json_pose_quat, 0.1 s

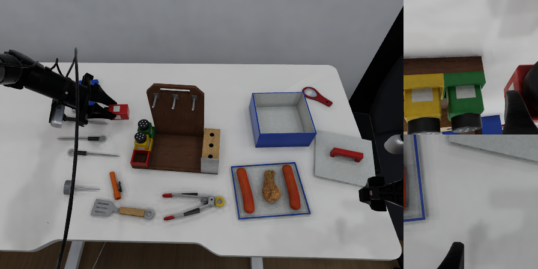R 204 -352 155, 33 0 -94, -1 -100 0, 87. L 458 240 78, 15 -65 -75, 99 12 9, 32. Camera 9 -10 634, 56 1 -83, 2 -100 0
{"right": {"position": [0.204, -0.352, 0.155], "rotation": [0.001, -0.986, 0.007, -0.169], "gripper": 0.087}, "left": {"position": [0.458, 0.240, 0.078], "rotation": [0.293, 0.633, 0.687, -0.202], "gripper": 0.032}}

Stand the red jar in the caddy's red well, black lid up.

{"right": {"gripper": 0.088}, "left": {"position": [0.444, 0.228, 0.118], "rotation": [0.305, 0.733, 0.603, -0.077], "gripper": 0.000}}
